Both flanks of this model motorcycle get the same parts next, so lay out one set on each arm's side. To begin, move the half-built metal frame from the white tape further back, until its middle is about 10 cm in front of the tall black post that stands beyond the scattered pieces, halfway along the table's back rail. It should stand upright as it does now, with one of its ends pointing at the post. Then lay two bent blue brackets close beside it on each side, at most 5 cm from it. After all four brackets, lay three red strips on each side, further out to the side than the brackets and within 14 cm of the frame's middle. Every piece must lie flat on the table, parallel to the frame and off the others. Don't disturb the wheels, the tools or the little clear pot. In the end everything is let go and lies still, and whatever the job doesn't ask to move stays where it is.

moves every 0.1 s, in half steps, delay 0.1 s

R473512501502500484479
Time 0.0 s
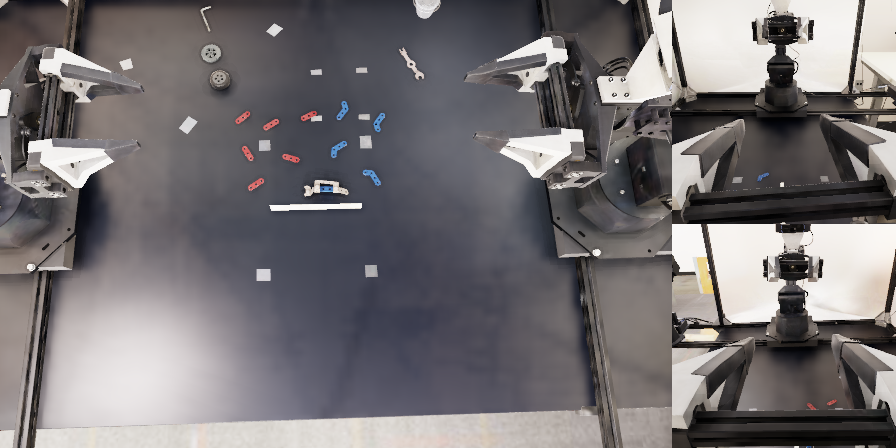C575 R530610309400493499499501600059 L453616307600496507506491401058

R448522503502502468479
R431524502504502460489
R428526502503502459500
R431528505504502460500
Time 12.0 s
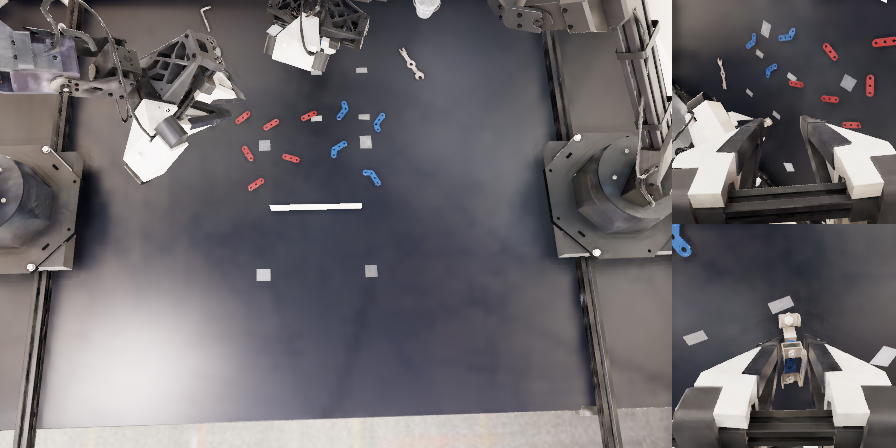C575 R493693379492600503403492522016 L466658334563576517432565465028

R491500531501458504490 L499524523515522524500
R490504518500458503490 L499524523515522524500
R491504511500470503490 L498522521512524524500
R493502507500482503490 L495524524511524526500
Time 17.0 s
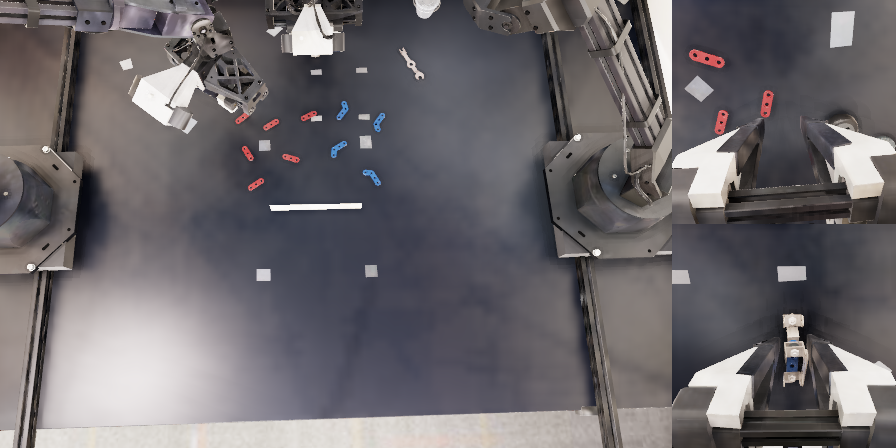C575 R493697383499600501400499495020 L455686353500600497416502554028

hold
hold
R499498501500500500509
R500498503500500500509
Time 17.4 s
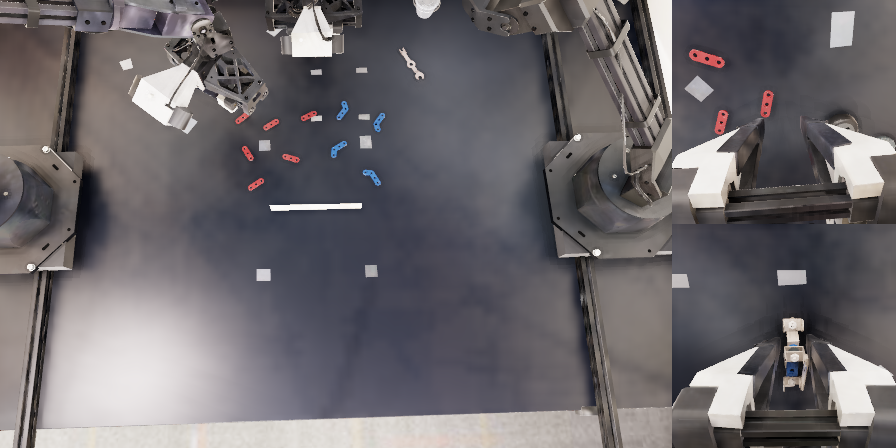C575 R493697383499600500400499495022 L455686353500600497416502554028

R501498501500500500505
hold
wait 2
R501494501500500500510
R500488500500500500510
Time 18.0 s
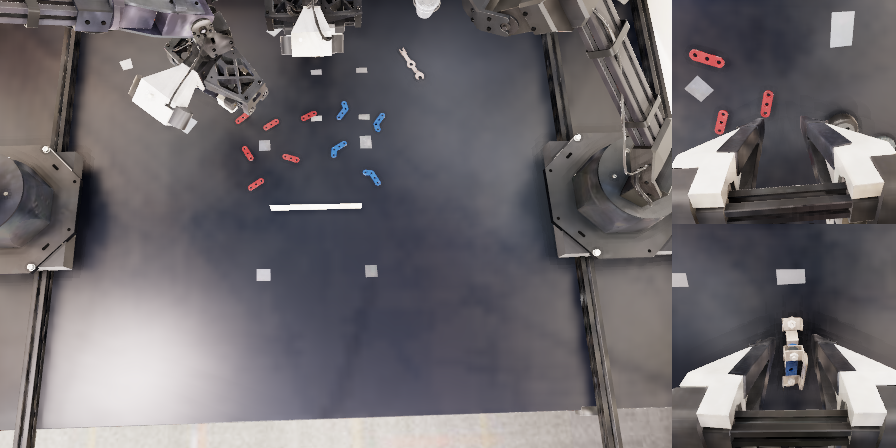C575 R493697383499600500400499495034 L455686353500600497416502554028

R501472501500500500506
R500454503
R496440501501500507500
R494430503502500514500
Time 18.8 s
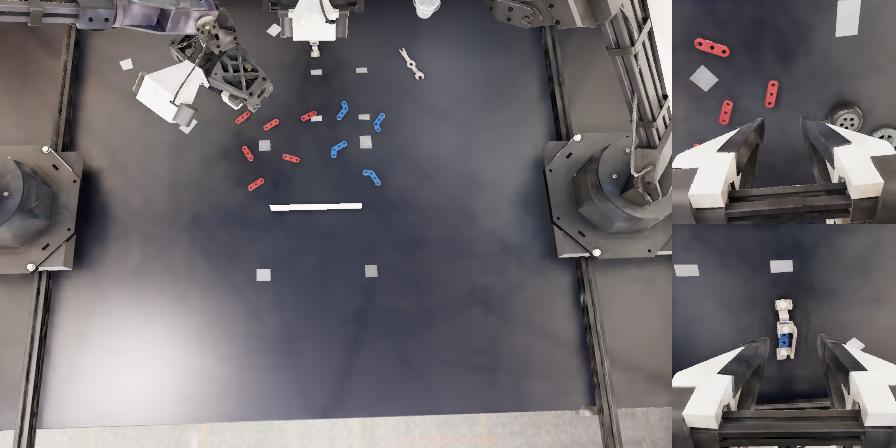C575 R495684382491600500401491494037 L461685354501600498416502554028

R559472510 L545510496
R563478512 L553508494
R568482508 L567508498
R563480506 L564508498
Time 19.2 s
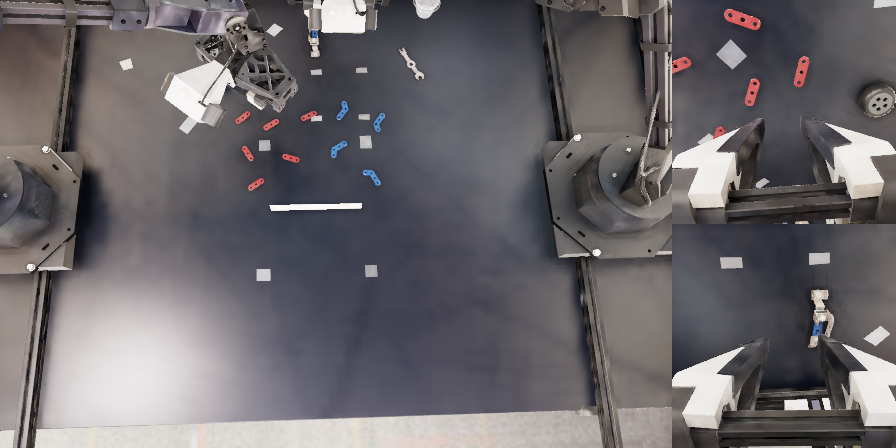C575 R504682383491600501401491494037 L470685355501600498416502554028

R562482507 L569506495
R562484505 L574506496
R566484506 L582506497
R545488504 L554504496
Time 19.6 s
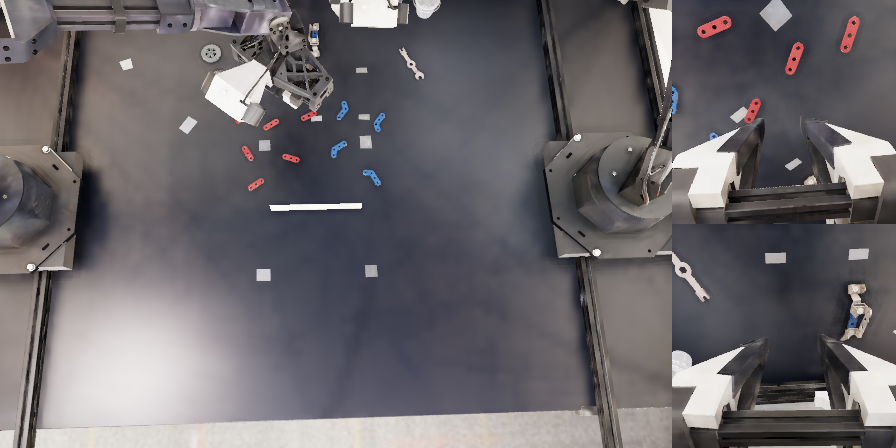C575 R514679384490599501401490494037 L484686355501600498416502554028

R551490504 L555506497
R561488503 L565508499
R564488503 L567506498
R569488506 L560514493
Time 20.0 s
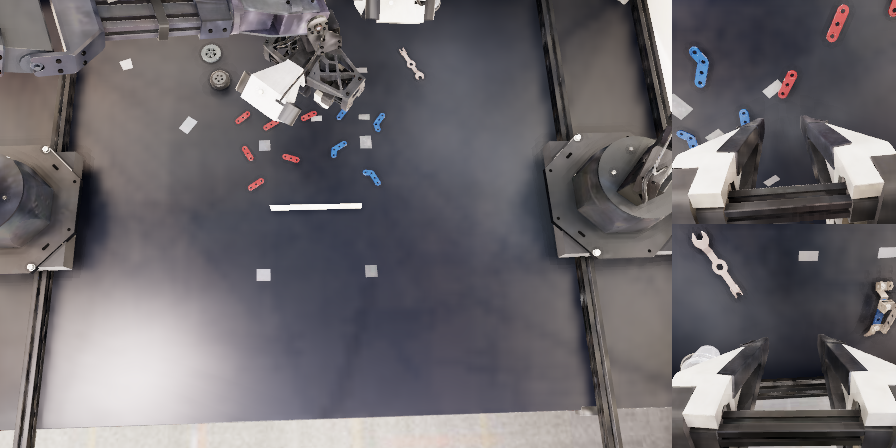C575 R522677384490599501401490494037 L493686355500600498416502554028

R565490502 L550518494
R561492500 L541518497
R545494501 L528512498
R528500501 L516518496
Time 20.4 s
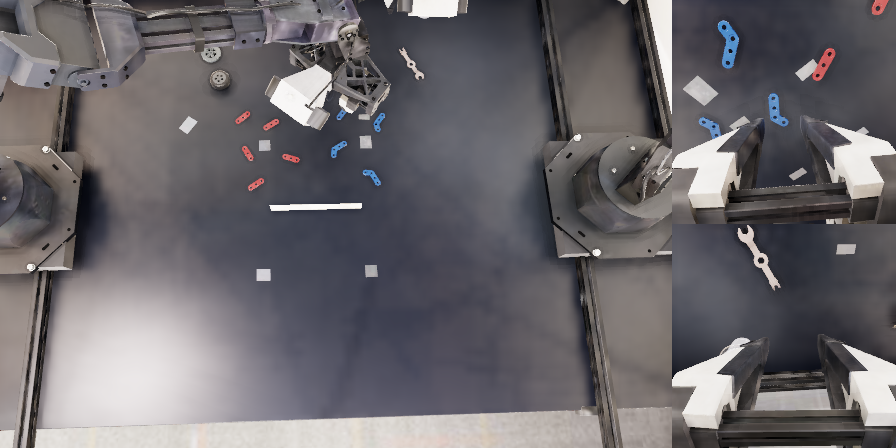C575 R531675385489599502401490495037 L500689355500600498416501555028

R516502499 L509522497
R511504497 L504524496
R507504499 L504518496
R509504497 L503516494
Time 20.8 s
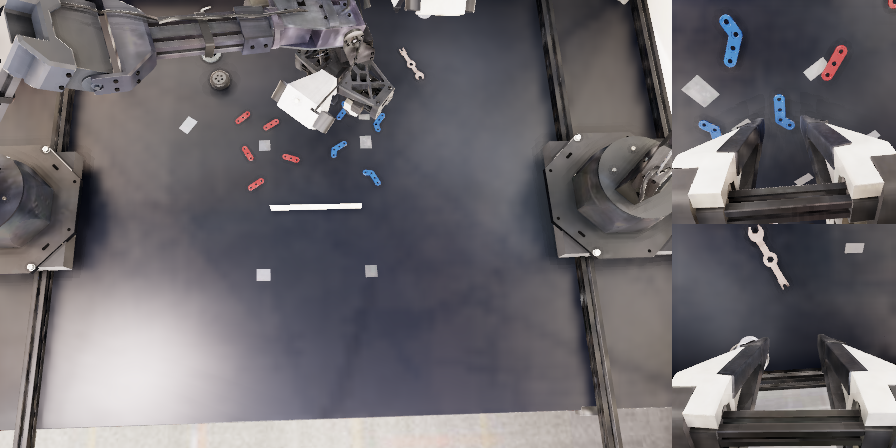C575 R532675385489599502401490495037 L501693355500600498416501555028

R508504500 L503518494
R507504499 L500516494
R506502500 L500518494
L500516494
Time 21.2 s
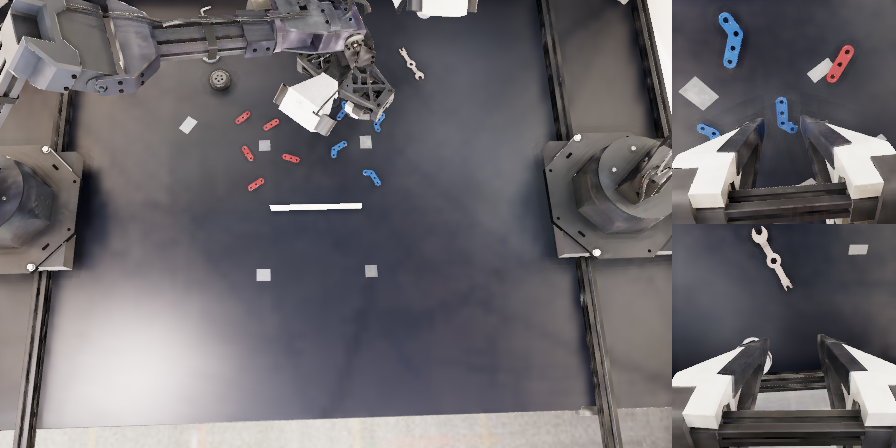C575 R532675385490599501401490495037 L502695356501600498416502555028

L499516493
L496510493
L496506493
L496506493
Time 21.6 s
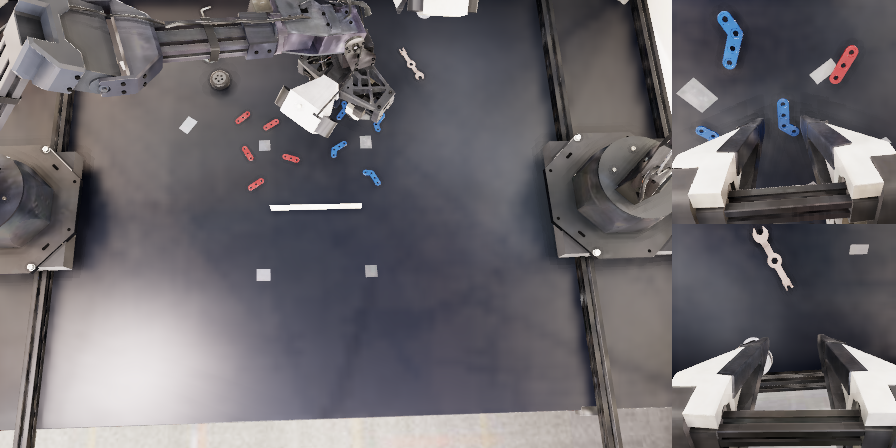C575 R532675385490599501401490495037 L502696356501600498416502555028

L496506493
L497504491
L499502496
L499502496
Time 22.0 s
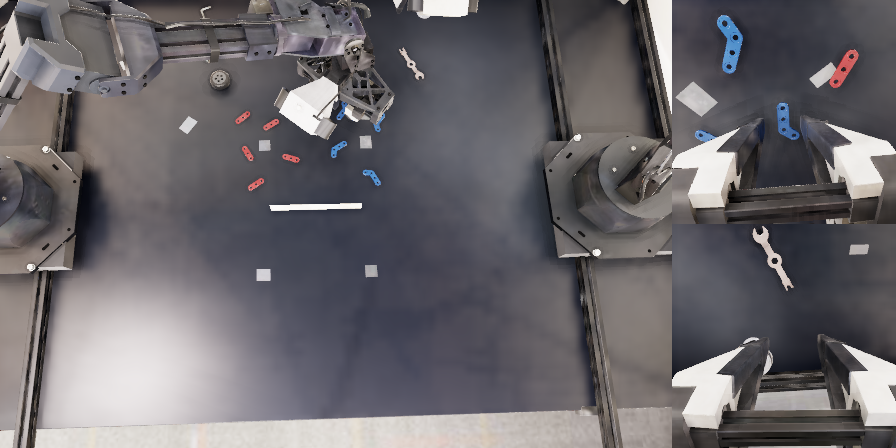C575 R533675385490599501401490495037 L502696355500600498416502555028

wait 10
L501504501
L500508503
L499508501
L500508500
L500508500
L501506501
L499508501
L499508501
L500506503
L499506501
L500508500
L499508501
L500508500
L500508500
L499508501
L499508501
L499506501
L499508501
R503494492500502500500 L501504501500500497485
R505490482500504500500 L501500499500500500485
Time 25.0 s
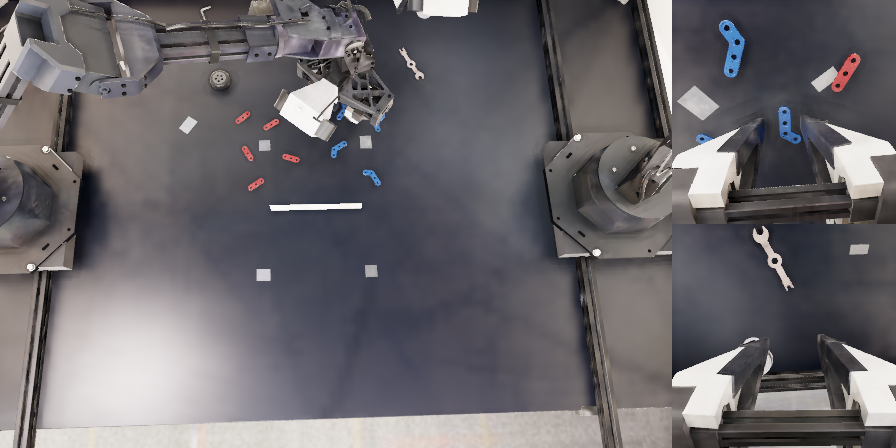C575 R533675384490599502401490495037 L502697355501600498416502554018

R515484469499510499500 L500500500500500500485
R521478458499516499500 L500500500500500500492
R535478447499518499500
R546478438499518499500
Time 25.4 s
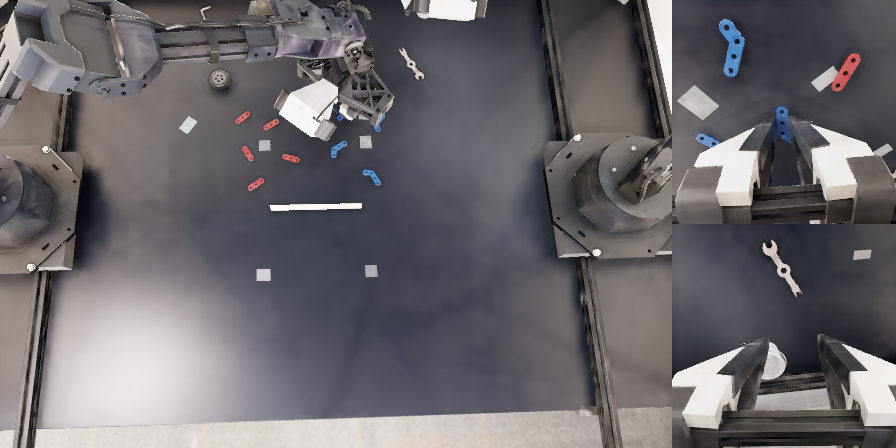C575 R538670378490599502401490506037 L501697355500600498416502554008

R550502439499518499490 L500490500
R548528440499516499490 L500476500
R532534456500510497494 L500472500
R517548462500510497500 L494462508500498497500
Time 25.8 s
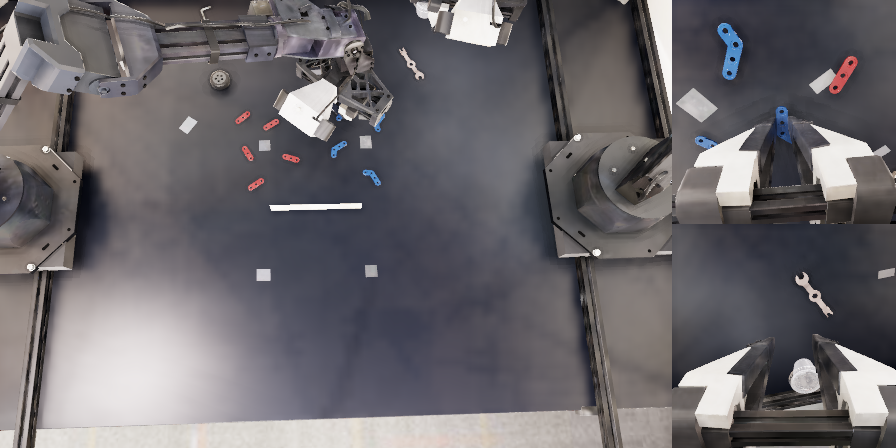C575 R546672370490599503402490515028 L500697354498600497416500554008

R508564459497512497500 L488450517502494496500
R507568461497510497500 L482448519502494496500
R483556453497510497500 L462456533502490496500
R459544442496512496500 L446462548502484496500
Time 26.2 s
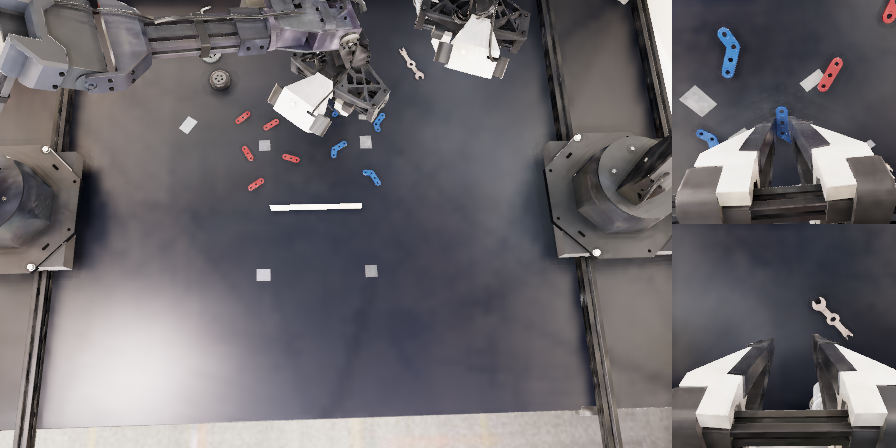C575 R545681363490599504404489524028 L496691356499600497415501552008

R453534442496510496500 L445470549502484496500
R446532449497508494500 L443474556503484497500
R443534460499510496500 L439480558503484497500
R434530468500510497500 L436482560503484497500
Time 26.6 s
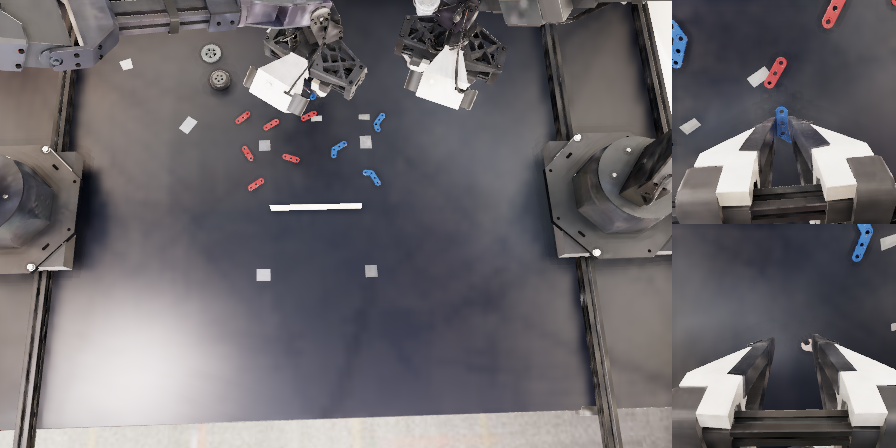C575 R538685355492600503405492531028 L487689362499600497411501545008

R433526473499510499500 L442484569503484497500
R436526476499512499500 L448486576503486497500
R441526479500512497500 L453488578503486497500
R443526480500512497500 L469488584503486497500
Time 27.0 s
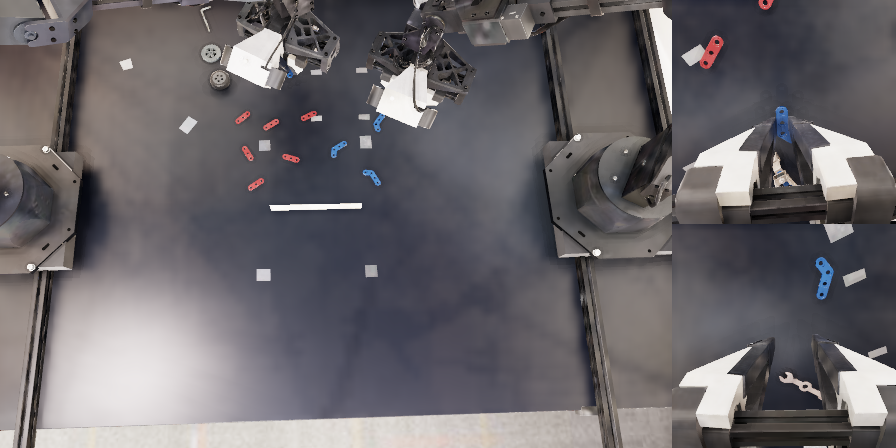C575 R527689351493600504409493540028 L477689374500600498406501535009

R447526482500512500500 L486488587503486497500
R458522485500510500500 L499492578501488499500
R472526491500510500500 L507504565500488500500
R483528494500510497500 L513508554501488499500
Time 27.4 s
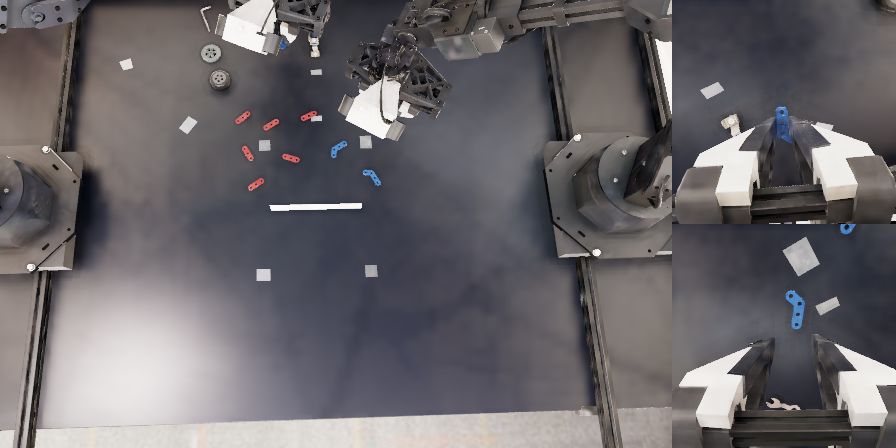C575 R522692349494600504412493547028 L477688385501600498404501528009

R487528495500510497500 L513508548501488499500
R489520497500506500500 L507504537501490499500
R489516497500504500500 L504510527501488499500
R490516495 L501514518501488499500
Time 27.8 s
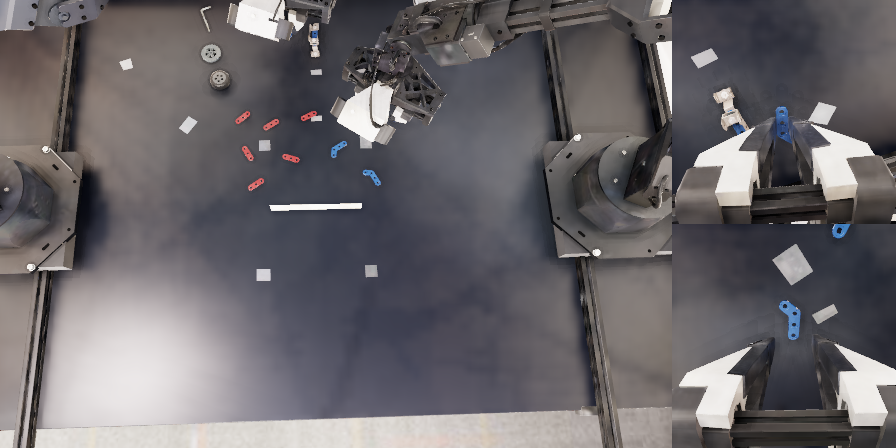C575 R521695349494600504414493551028 L478690389501600498403501522009

R493518496 L501516518503488500500
R492518494500502500500 L501510518503490500500
R493518493 L500512517501492499500
R496518496 L500514514
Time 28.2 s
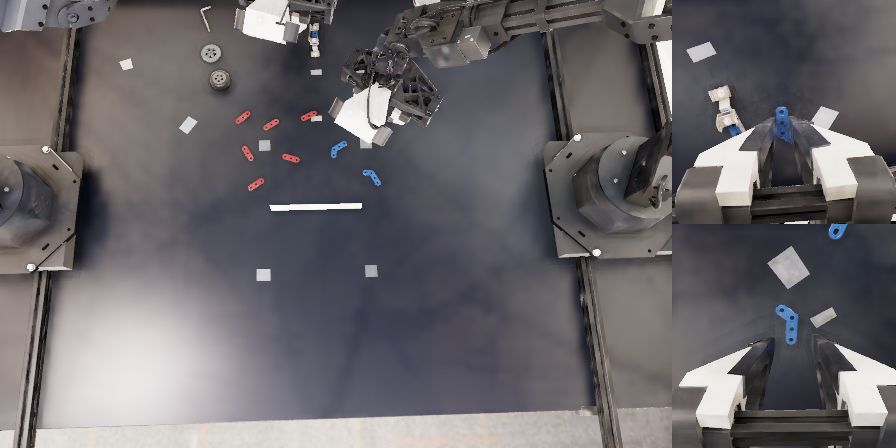C575 R521696349494600504415493552028 L478693389500600498402501518009

R497518494 L500514514
R497516494 L498510510
R499514493 L495508510
R499512493 L495504510
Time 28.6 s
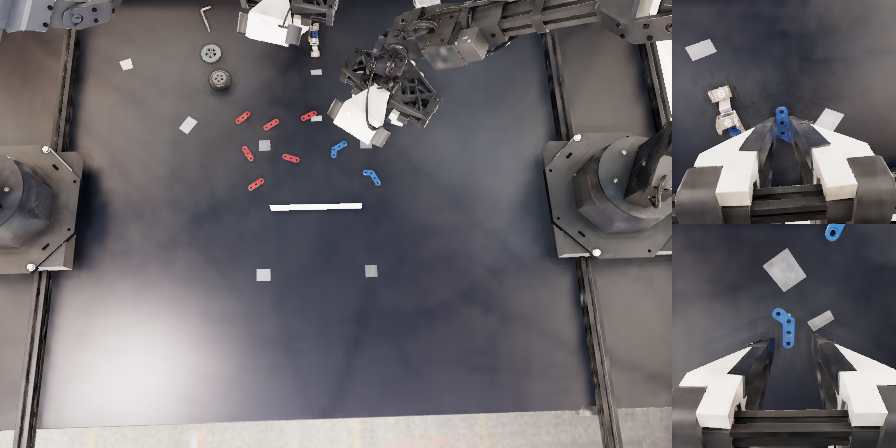C575 R520697349494600505415492552028 L479694390501600499402502518009

R499512493 L493504510
R500512492 L491504508
R499512493 L491504508
R499508493 L494502508
